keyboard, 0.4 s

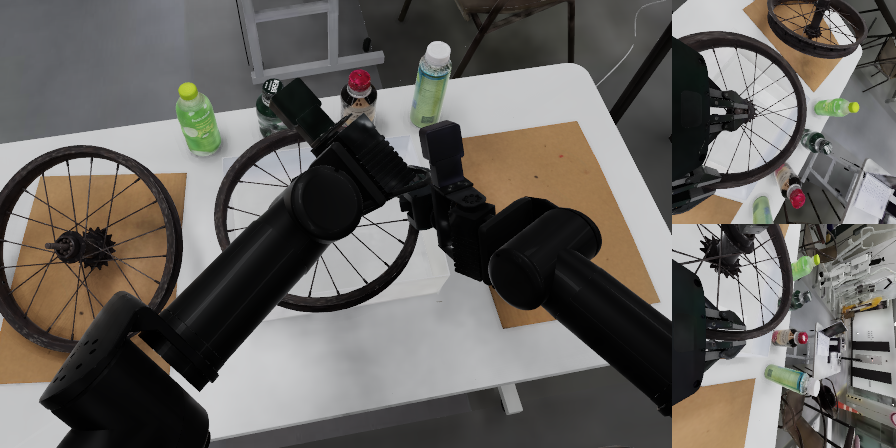R 112 772 490, -31 57 76, 93 1 37, 18. L -24 723 433, -29 90 33, 71 -3 70, 10. Camera 892, 0 88 47, 100 0 0

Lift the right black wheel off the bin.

R> f1 s1 x18 L> q1 x10
